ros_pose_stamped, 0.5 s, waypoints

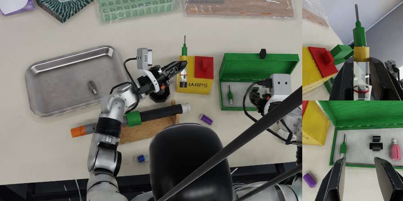R 321 -273 102, 77 8 -64, -5 -98 -19, 35. L 397 -63 186, 45 -89 6, -58 -24 77, 18. Camera -104 74 908, 48 -5 -87, -11 -99 0
right_pose: {position: {x: 0.3212, y: -0.2731, z: 0.1019}, orientation: {x: -0.903, y: 0.061, z: -0.419, w: 0.075}}
right_gripper: {position: 0.0350}
left_pose: {position: {x: 0.3971, y: -0.0625, z: 0.1863}, orientation: {x: 0.681, y: -0.072, z: 0.397, w: 0.610}}
left_gripper: {position: 0.0177}

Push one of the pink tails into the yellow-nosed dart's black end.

right_pose: {position: {x: 0.3206, y: -0.3346, z: 0.0464}, orientation: {x: -0.929, y: 0.075, z: -0.362, w: -0.028}}
right_gripper: {position: 0.0360}
left_pose: {position: {x: 0.3973, y: -0.0624, z: 0.1864}, orientation: {x: 0.682, y: -0.072, z: 0.397, w: 0.610}}
left_gripper: {position: 0.0000}
